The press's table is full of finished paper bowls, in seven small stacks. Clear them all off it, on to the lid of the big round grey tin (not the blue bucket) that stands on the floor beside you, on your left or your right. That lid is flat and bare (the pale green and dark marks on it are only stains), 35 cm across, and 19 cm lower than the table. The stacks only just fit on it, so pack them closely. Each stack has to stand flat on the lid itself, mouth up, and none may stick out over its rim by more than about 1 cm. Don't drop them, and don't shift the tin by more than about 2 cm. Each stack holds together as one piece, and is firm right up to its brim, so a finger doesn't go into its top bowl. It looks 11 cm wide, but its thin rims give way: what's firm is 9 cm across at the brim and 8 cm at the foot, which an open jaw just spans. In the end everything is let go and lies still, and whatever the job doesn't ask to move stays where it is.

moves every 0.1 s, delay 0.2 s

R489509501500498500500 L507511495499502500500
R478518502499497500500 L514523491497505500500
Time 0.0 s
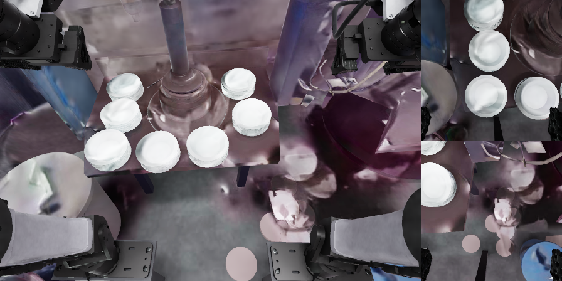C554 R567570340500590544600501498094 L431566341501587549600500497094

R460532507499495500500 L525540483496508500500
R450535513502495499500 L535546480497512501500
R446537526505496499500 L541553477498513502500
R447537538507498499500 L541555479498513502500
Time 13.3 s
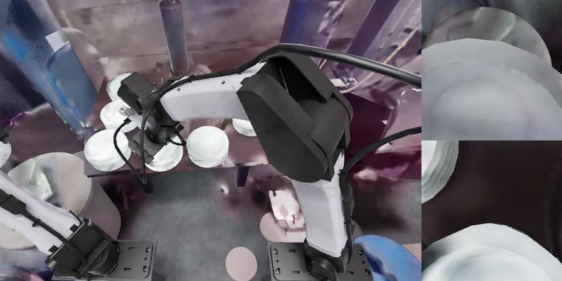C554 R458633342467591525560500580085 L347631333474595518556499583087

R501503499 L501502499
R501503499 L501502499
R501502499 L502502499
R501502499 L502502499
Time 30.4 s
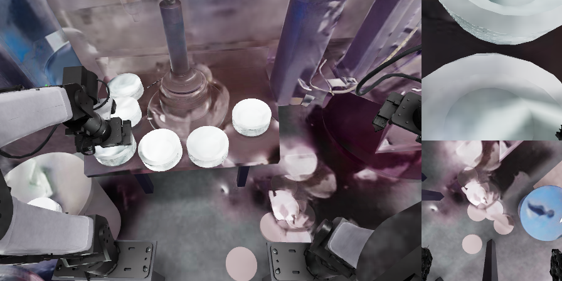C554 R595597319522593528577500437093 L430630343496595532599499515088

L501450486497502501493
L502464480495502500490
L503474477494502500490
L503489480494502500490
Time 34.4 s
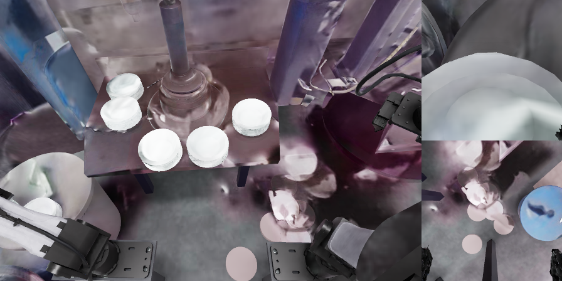C554 R595597319522593528577500437093 L333674306469595511534500594088

L505514491500496499490
L506515491500496499490
L506515491499496499490
L507515491499496498490
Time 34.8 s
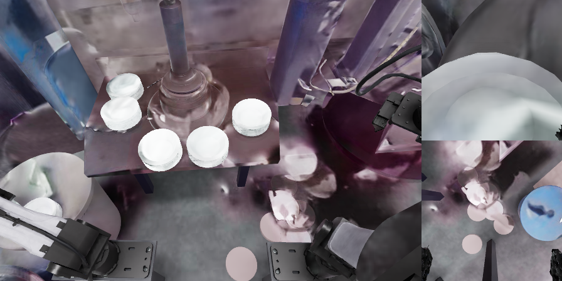C554 R595597319522593528577500437093 L333675306469594511534500594088

L507515490499496498490
L508515491499496498490
L508515490499496498490
L508515490499496498490
L508515491499497498490
L508515491499497498490
L509520489499497498490
L511525486499496498490
L512527486499497498490
L513528485499497497490
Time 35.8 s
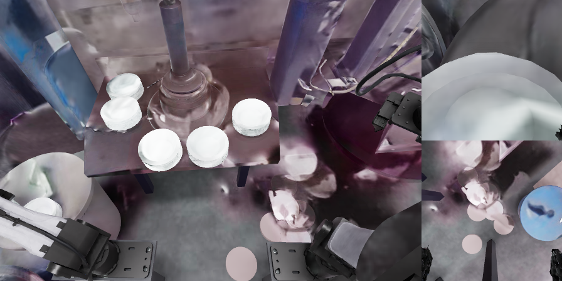C554 R595597319522593528577500437093 L333675306468594511533500594088

L514524487499497497490
L512521489499497497490
L512519490499498498514
L512519490499498497507
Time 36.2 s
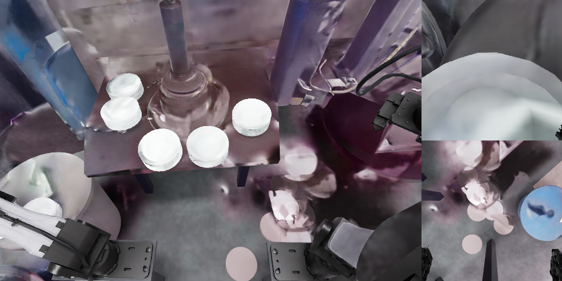C554 R595597319522593528577500437093 L333678305468594511532500595088

L512505490499498497505
L513491491499498497500
L512468492499498497500
L510446493499498497500
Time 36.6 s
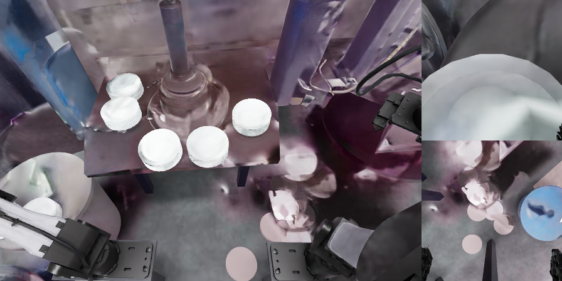C554 R595597319522593528577500437093 L333678305467594511532500595093

L511430496
L517428498499499497500
L539439504499503495500
L558448510498507494500
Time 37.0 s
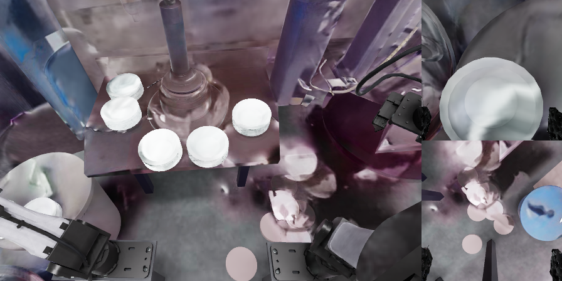C554 R595597319522593528577500437093 L332660305465593512532500595093

L579462517498514493500
L594475518497519492500
L598486514496524492500
L597490513496527493500
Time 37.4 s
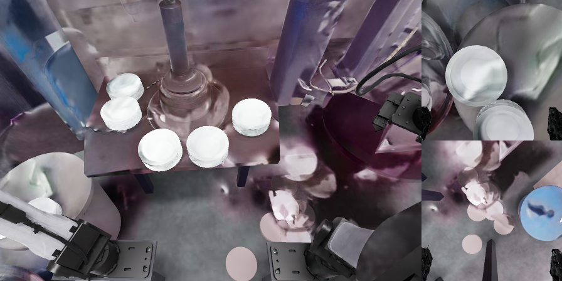C554 R595597319522593528577500437093 L345638310464592515541501591093

L595491514497531494500
L595491514497533494500
L596493513497534494500
L597495511496534494500
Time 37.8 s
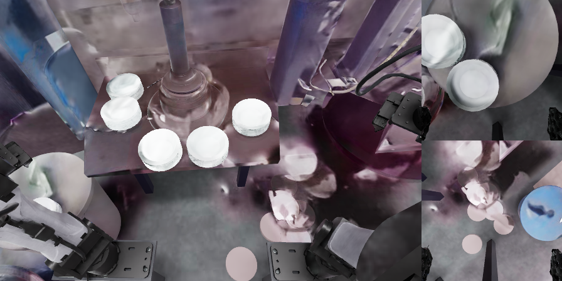C554 R595597319522593528577500437093 L372629317470593522565502576093

L598497508496534494500
L597498505495534494500
L594498500494533494500
L592497497493533494500
